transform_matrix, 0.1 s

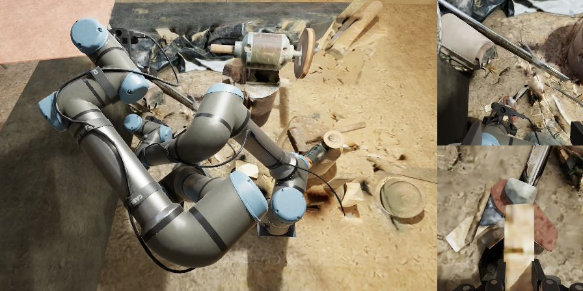R 385 350 106, 23 -9 -97, -37 -93 0, 27. L 379 296 597, 46 -3 -89, -3 -100 1, 88. Camera -197 4 1206, 47 1 -88, 3 -100 1
right matrix: 0.900 -0.372 0.227 0.385 -0.361 -0.928 -0.091 0.350 0.245 0.000 -0.970 0.106; gripper: 0.027
left matrix: 0.887 -0.030 0.461 0.379 -0.020 -0.999 -0.027 0.296 0.462 0.014 -0.887 0.597; gripper: 0.088

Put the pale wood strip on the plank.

right matrix: 0.900 -0.372 0.228 0.394 -0.361 -0.928 -0.089 0.316 0.245 -0.002 -0.970 0.137; gripper: 0.000
